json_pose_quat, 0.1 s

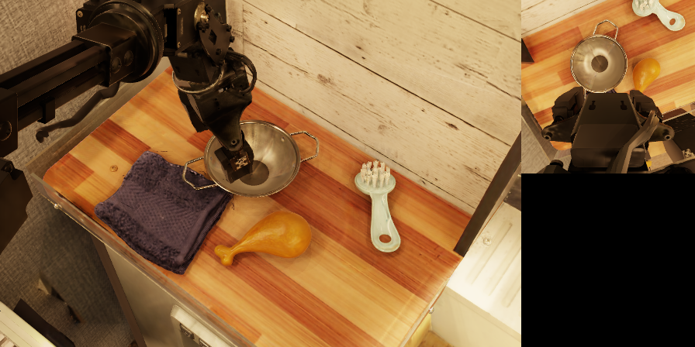R 293 69 94, 13 -8 -99, -37 -93 2, 56. Camera 35 -183 582, 43 35 -83, 62 -78 0
{"arm": {"position": [0.293, 0.069, 0.094], "rotation": [0.026, 0.979, -0.189, 0.070], "gripper": 0.056}}

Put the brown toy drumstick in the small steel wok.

{"arm": {"position": [0.291, 0.046, 0.087], "rotation": [0.039, 0.960, -0.269, 0.073]}}
